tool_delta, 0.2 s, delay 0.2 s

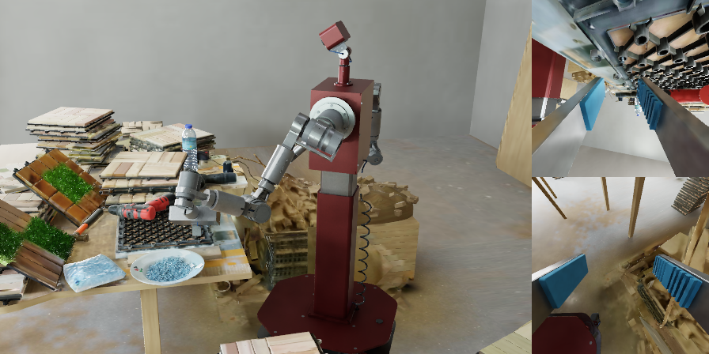R 13 922 2547, -68 70 24, 35 2 94, 74. L -209 792 1728, 6 57 82, -100 1 7, 37. Base. Camera 868, 0 34 94, 100 0 0

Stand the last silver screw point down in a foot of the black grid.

R500500500 L490500464500500501501 B500500500
